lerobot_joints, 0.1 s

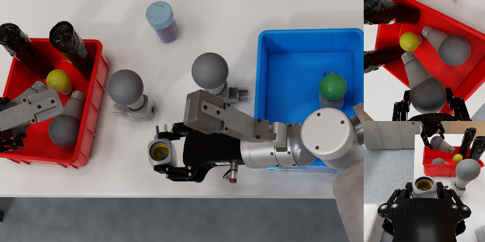R joints 57 26 -66 -49 44 -8 63, 520 -24 141, 8 93 -36, 100 -8 0, 44. L joints -81 41 100 -76 -33 51 -20, 597 262 110, 50 11 -86, -79 -35 -50, 60. Camera 290 -214 870, 35 21 -91, 4 -98 -21
{"right_j1.pos": 56.7, "right_j2.pos": 26.3, "right_j3.pos": -65.9, "right_j4.pos": -49.3, "right_j5.pos": 43.6, "right_j6.pos": -7.6, "right_j7.pos": 63.2, "right_grip.pos": 61, "left_j1.pos": -81.1, "left_j2.pos": 41.0, "left_j3.pos": 100.2, "left_j4.pos": -75.7, "left_j5.pos": -32.9, "left_j6.pos": 50.9, "left_j7.pos": -19.9, "left_grip.pos": 83}

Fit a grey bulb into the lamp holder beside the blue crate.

{"right_j1.pos": 56.7, "right_j2.pos": 26.3, "right_j3.pos": -65.9, "right_j4.pos": -49.3, "right_j5.pos": 43.6, "right_j6.pos": -7.6, "right_j7.pos": 63.2, "right_grip.pos": 0, "left_j1.pos": -89.9, "left_j2.pos": 44.2, "left_j3.pos": 110.3, "left_j4.pos": -84.3, "left_j5.pos": -19.6, "left_j6.pos": 39.4, "left_j7.pos": -28.3, "left_grip.pos": 27}
